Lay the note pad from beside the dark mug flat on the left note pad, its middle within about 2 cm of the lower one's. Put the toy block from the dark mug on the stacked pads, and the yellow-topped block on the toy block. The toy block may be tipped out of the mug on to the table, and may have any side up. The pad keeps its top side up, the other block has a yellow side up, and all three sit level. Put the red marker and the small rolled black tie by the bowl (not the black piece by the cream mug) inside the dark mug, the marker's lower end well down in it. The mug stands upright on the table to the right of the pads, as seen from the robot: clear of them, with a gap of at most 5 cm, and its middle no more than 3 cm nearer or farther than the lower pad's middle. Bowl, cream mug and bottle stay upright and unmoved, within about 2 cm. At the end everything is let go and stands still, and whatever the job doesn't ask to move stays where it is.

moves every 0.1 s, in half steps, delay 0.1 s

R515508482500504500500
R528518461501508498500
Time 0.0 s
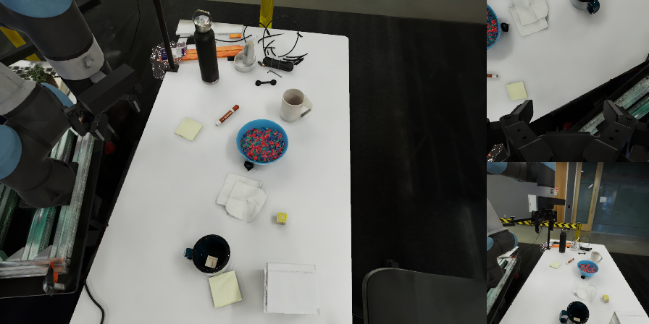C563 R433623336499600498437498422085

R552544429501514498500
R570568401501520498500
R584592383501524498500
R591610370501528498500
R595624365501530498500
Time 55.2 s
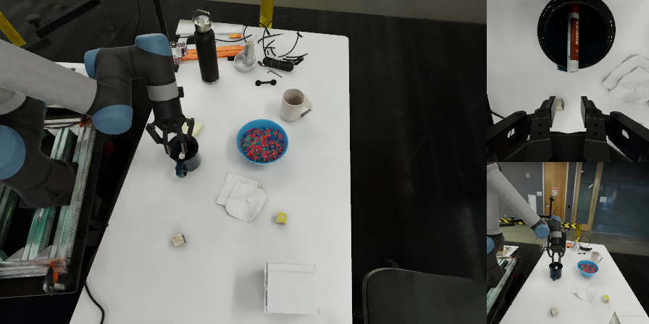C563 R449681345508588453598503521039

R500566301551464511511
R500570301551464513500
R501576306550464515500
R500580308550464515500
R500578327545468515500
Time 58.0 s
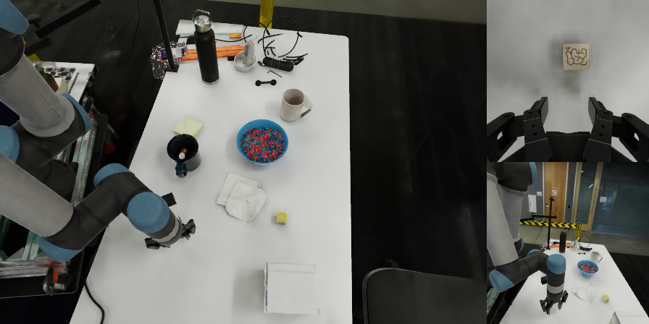C563 R450713294500600500591500541050

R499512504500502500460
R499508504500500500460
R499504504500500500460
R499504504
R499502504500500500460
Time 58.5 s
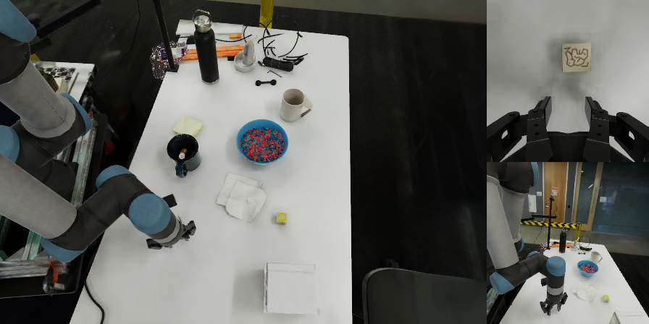C563 R450715294500600500591500541035

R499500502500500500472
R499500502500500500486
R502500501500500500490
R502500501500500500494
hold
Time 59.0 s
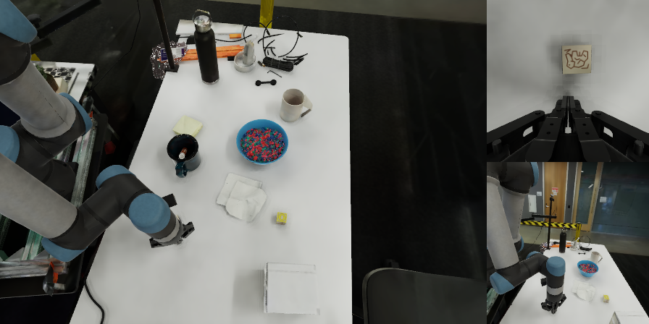C563 R449715294500600500591500541001

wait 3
R501480498
R500462500
R494440519
R488424540
R481428561500498500540
R475438580500496500540
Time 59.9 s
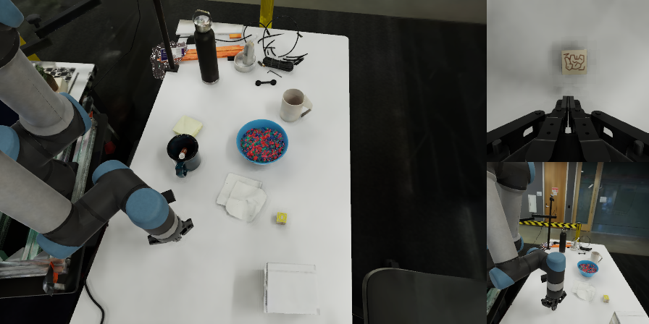C563 R449708297500600500591500541001

R476454576500496500540
R477468568500496500540
R484480547500498500540
R490488530500498500527
R492492516500498500514
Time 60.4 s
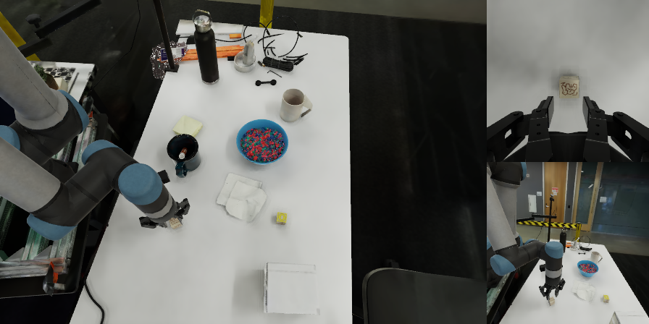C563 R446703306500600501591500542039

R495496509498500499509
R496496505498500499505
R497498503
hold
hold
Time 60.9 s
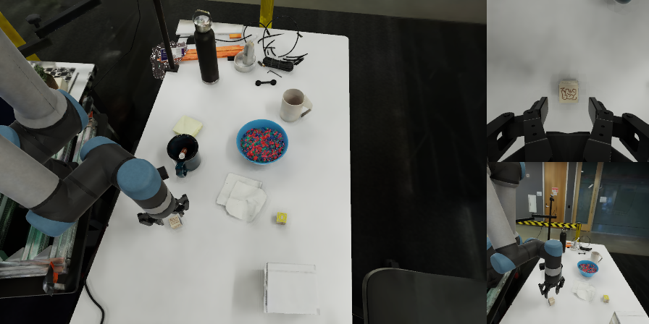C563 R445702308500600500590500543050

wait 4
R500520500
R500540500
R500562500
R499578502
R499574502
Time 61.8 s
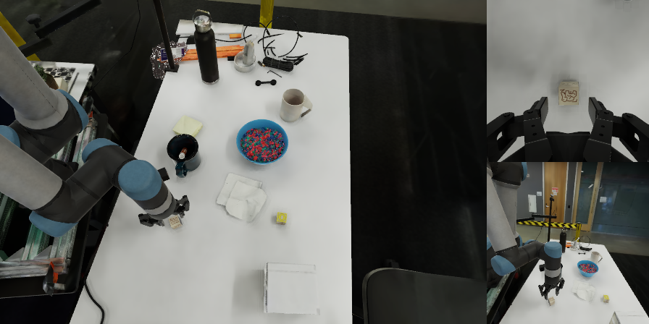C563 R445705308500600499591500543050

R499564502
R497546503
R497530503
R497518503502498501460
R497510501502498501460
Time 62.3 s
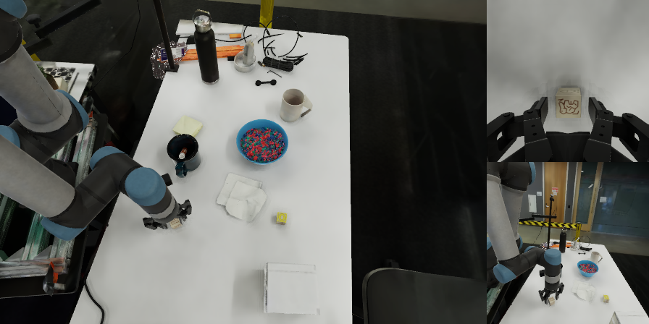C563 R445714308501600499591500543050

R499508502502498501460
R499504502
R500502500502500501460
R500500500500500500471
R498496499500500500471
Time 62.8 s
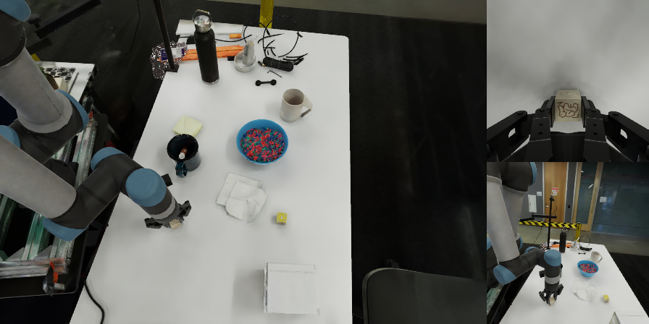C563 R445715308500600500590500543029

R498496499500500500471
R498496499
R498496499
R500472500
R500450500
R502412520500496500490
R503382541500490500490
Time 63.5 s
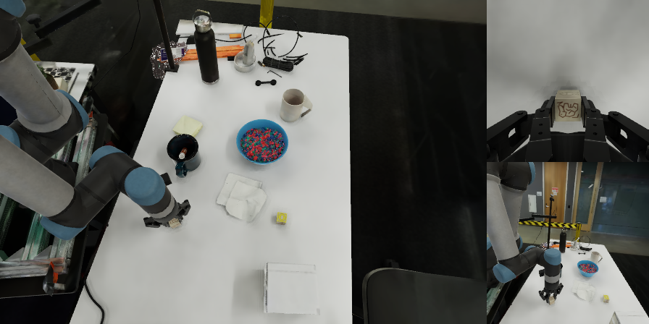C563 R445711309500600500590500544029

R504360575500482500490
R503348602500476500490
R505348628500470500490
R503350645500468500490
R504362662498466499490
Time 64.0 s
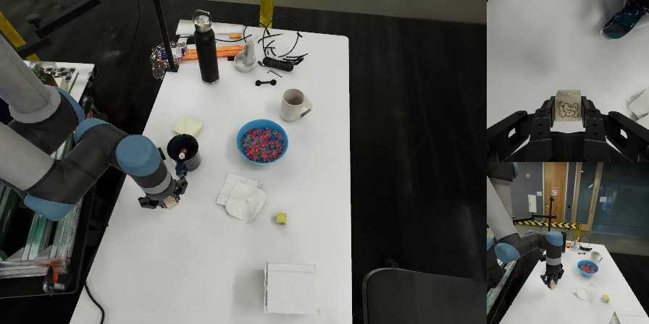C563 R445693320499600501585500552029

R503372672498466499490
R504398687499464497490
R503420695499464497490
R503458702501464498490
R504490706501464498490
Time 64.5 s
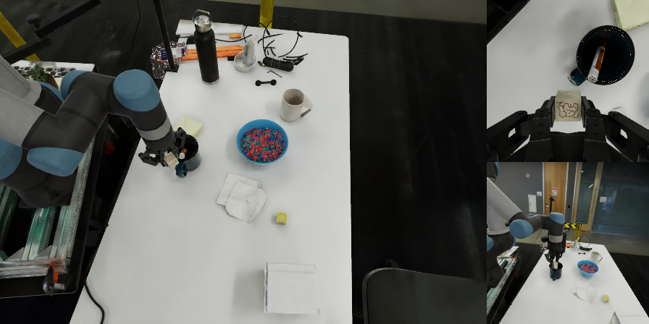C563 R446676346499600500574500567029

R502528704500464500490
R502558699500464500490
R504584687500464500490
R503602676500466500490
R503604651501470498490
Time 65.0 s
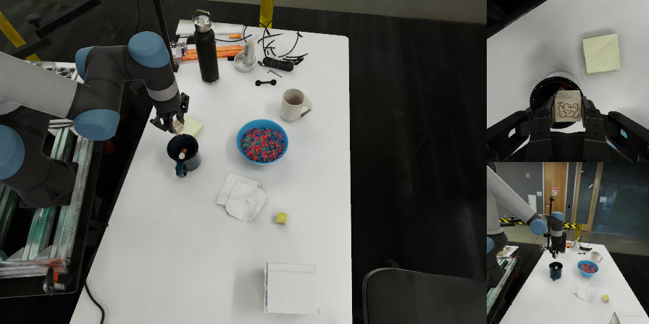C563 R447683379499600500559500581029

R502602630501474498490
R502584600501480498490
R501566577500484500490
R502544549500490500490
R502526530500494500490
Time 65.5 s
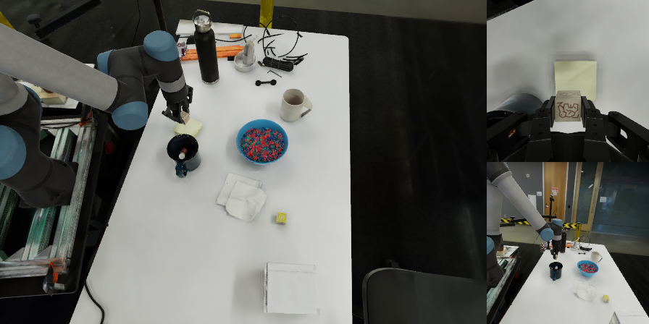C563 R447695394500600500550500587029

R502512518
R502504511
R502500507
R502498505
hold
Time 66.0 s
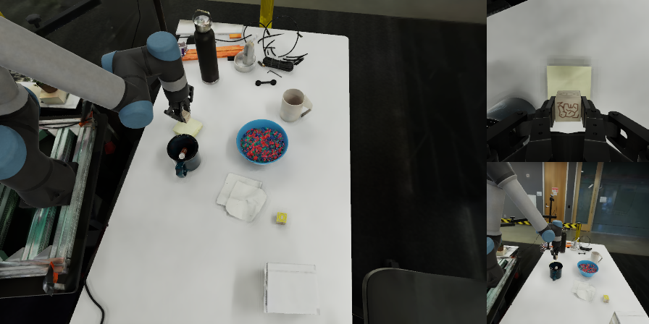C563 R447698397499600500548500588029

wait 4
R499518497
R496538499
R494558498
R494572498500502500490
R494568498
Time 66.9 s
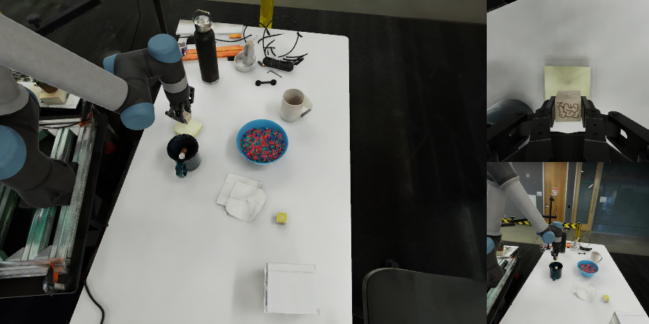C563 R447702397500600500548500588029

R494560498
R496542499
R496528499
R496518499500500500519
R496512499500500500519
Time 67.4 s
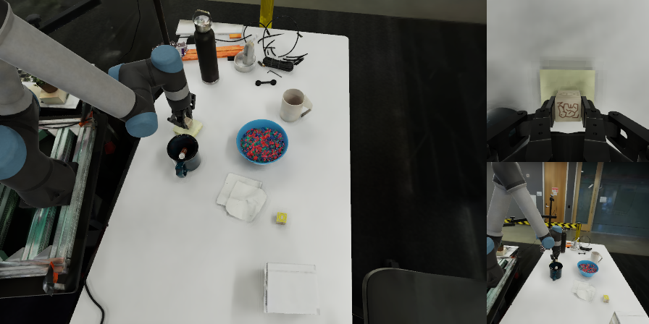C563 R447709397500600500549500587029

R496508499500500500519
R496506499500500500519
R496504499499500502519
R496502499499500502506
hold
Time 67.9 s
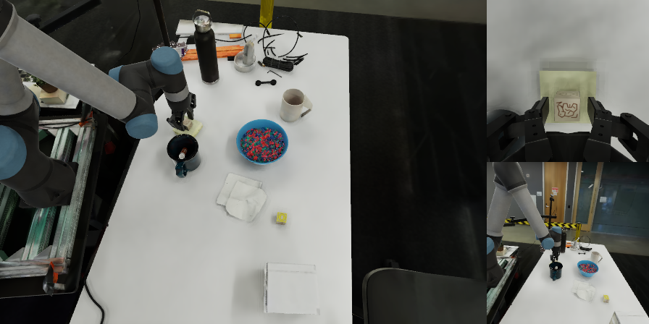C563 R447710397500600500549500587048

hold
hold
hold
hold
hold
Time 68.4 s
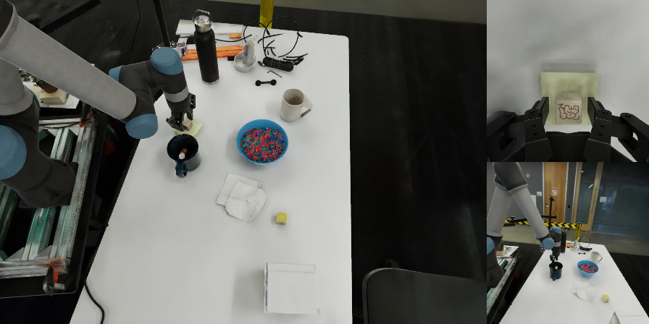C563 R446710397499600500549501587048

R504498501
R504474501
R502452501
R513412487501508498500
R523380476501516498500
R549362449501530498500
R569352426501540498500
R593362401500548500500
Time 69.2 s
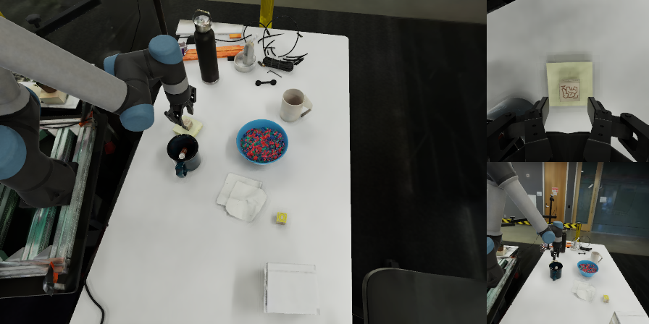C563 R449697394500600500554500584048

R610374381500554500500
R624396367500556500500
R632416355500556500500
R638436349501556498500
R642452343501556498500
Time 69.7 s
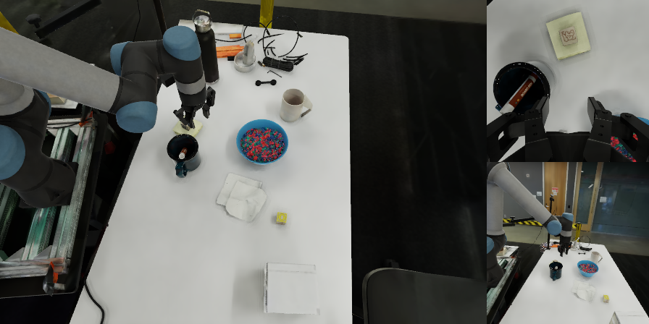C563 R465680377499600500574500567048

R643470342500554500500
R645484340500554500500
R646498338500552500500
R646508338500552500500
R644522338500554500500
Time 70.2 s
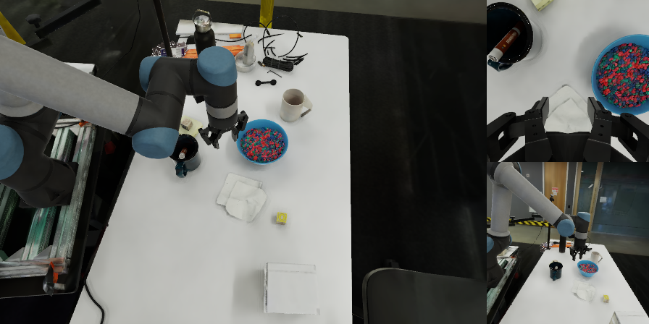C563 R487675354500600500590500544048

R643534340500554500500
R640552343500556500500
R637568346500558500500
R629590356499558502500
R621606362499558502500
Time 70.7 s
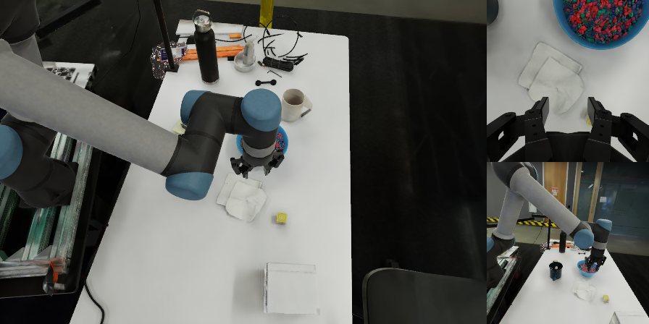C563 R509680331500600500599500517048

R603614383500552500500
R587616401500546500500
R564602425500536500500
R547588444500528500500
R529562464500518500500
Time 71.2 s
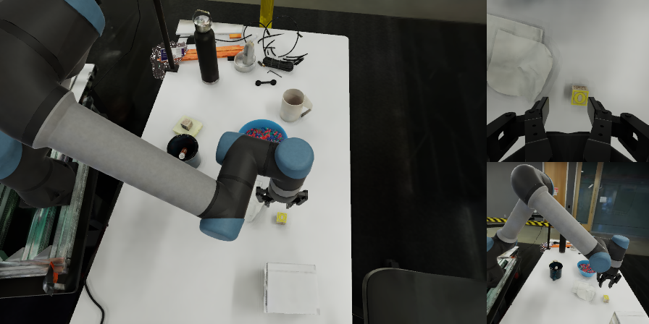C563 R524695315500600500600500491048

R517540476500512500500
R509524486500506500500
R503512491
R503508492
R500506494
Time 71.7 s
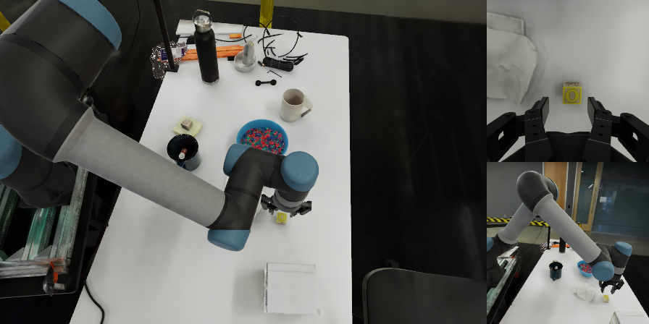C563 R527701312500600500599500485048

R499504496
R499502496
hold
hold
hold
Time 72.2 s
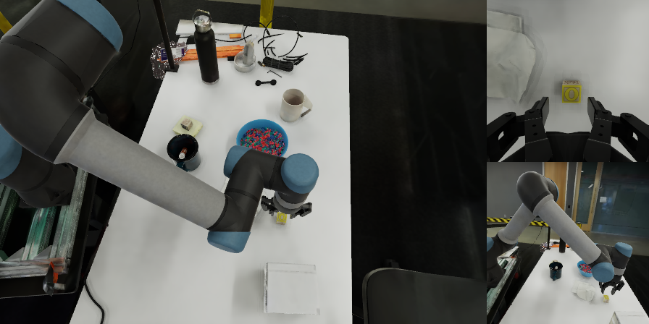C563 R527702311500600500599500485048

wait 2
R504520501
R506540500500502500500
R508562501
R508576501
R506572500
R506562502
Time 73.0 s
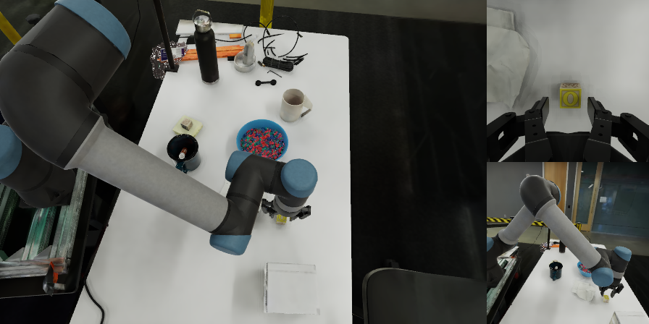C563 R527708311500600500599500484048

R504542501
R501526503
R501514503500500500460
R501508503500500500460
R501506503500500500460
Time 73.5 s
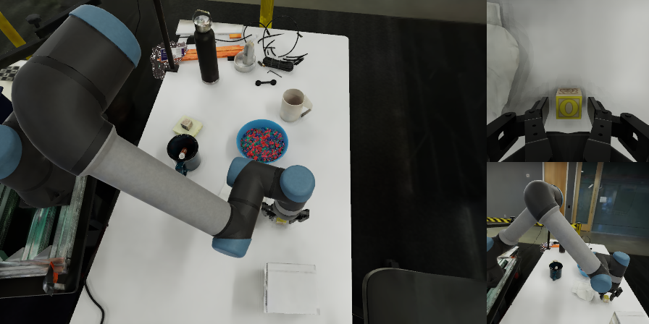C563 R528714311500600500599500484048

R501504503
R501502503500500500460
R501500503500500500472
R501500503500500500472
R501478503500500500472
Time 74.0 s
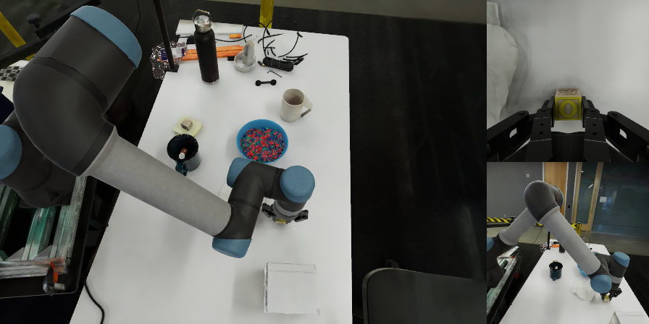C563 R528715311500600500599500484028

R499454502
R479424525500504500490
R457394545
R426382574500510500490
R401378597500512500490
R383382614500514500490
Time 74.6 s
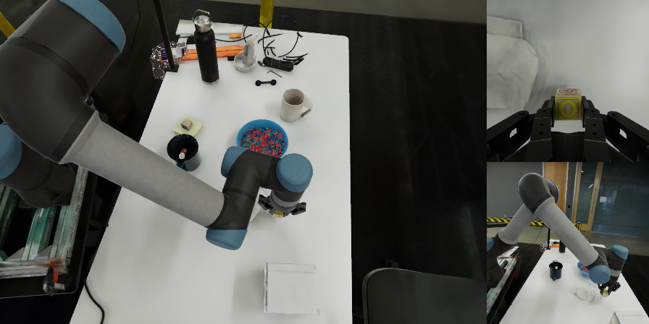C563 R524705315500600500598501482028

R370388627500516500490
R361398634500516500490
R357408639498518499490
R352420642498518499490
R350430643499518497490
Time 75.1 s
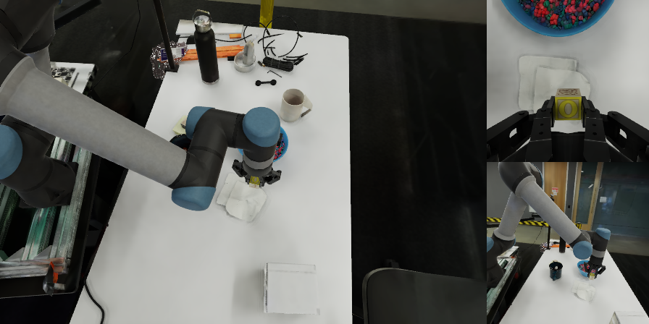C563 R503688336499600500596501472028

R345444646501516498490
R345456646501516498490
R344472648500516500490
R341486649500516500490
R341502649500518500490
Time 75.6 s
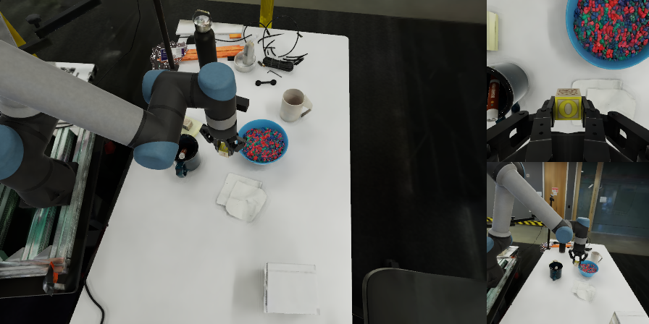C563 R482682356499600500594501465028

R341514649500518500490
R345528644501518498490
R350536641501516498490
R366542627501514498490
R379542613499512497490
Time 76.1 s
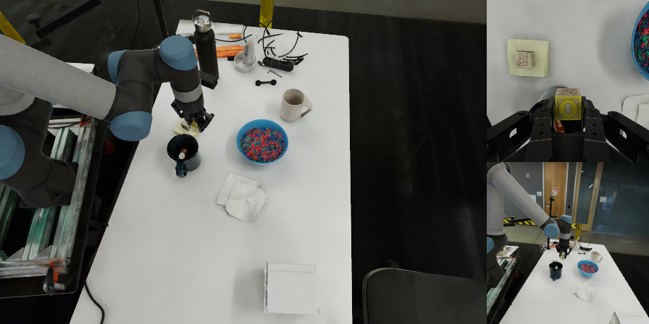C563 R459685378499600500590501456028

R405536588500510500490
R426528568500508500490
R452518543
R470512526
R483506513
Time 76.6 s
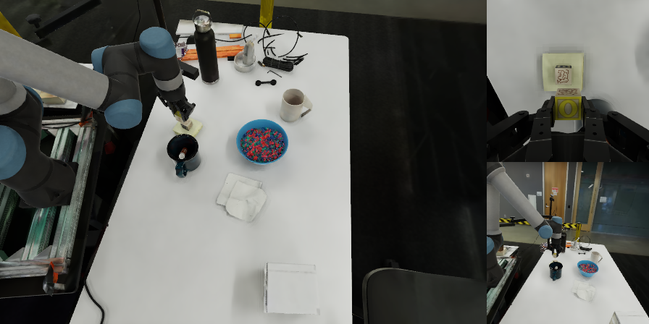C563 R446690391500600500587500452028

R489502507
R494502504
R495500502
hold
hold
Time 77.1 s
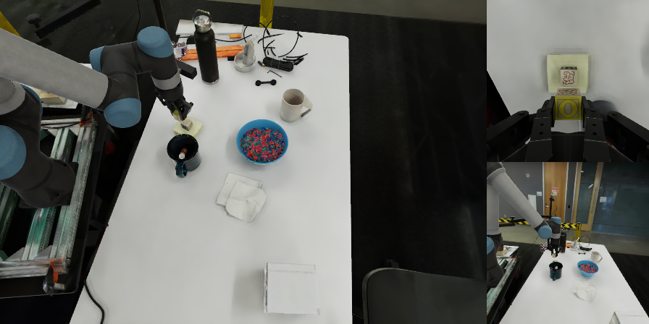C563 R444691392499600500587501451028

hold
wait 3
R508516509
R513532517
R517554525
R520568528
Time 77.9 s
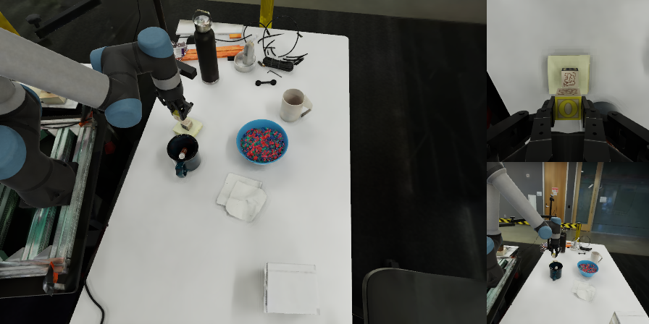C563 R444692393500600500587501451028

R518566523
R511560517
R508542509
R504528506
R503516503498500499520
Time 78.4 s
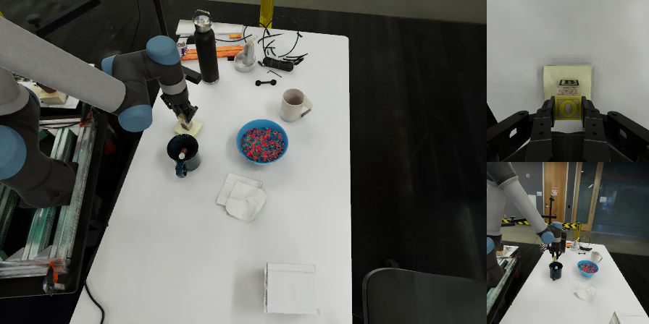C563 R446701396500600500587500451028

R502510501498500499520
R502508501498500499520
R502506501500500500520
R500504500500500500520
R500502500500500500506
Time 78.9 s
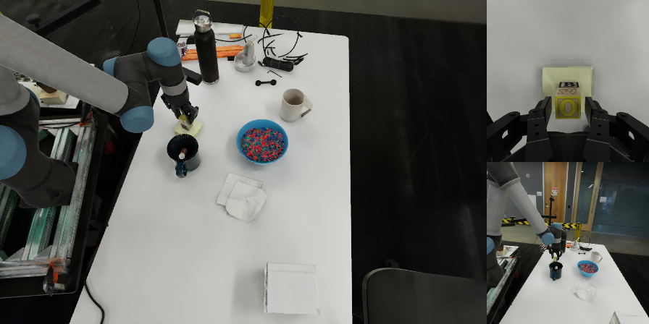C563 R446702396500600500587500451048

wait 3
R500478500
R500458500
R494424498
R490396499
R471376499
